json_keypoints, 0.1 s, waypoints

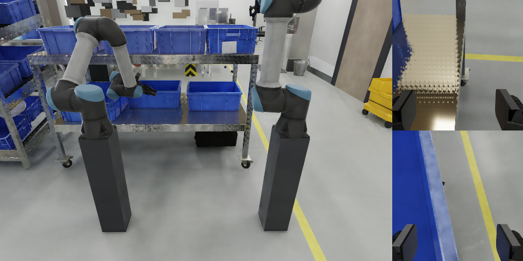R 643 -425 717, 63 -15 -76, -23 -97 0, 60. L 542 278 253, 7 -90 -42, -100 -8 -1, 60. Camera -1045 -3 758, 89 -1 -45, -1 -100 0
{"right": {"points": [567.2, -407.2, 808.4, 651.9, -385.8, 716.9, 633.6, -463.4, 716.6]}, "left": {"points": [532.8, 386.8, 303.8, 501.9, 275.1, 253.1, 581.4, 281.4, 253.6]}}

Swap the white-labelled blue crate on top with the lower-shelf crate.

{"right": {"points": [583.0, -404.3, 804.6, 670.1, -382.2, 715.8, 653.8, -459.5, 715.7]}, "left": {"points": [555.1, 373.5, 286.7, 524.1, 261.9, 236.2, 602.9, 267.9, 236.3]}}
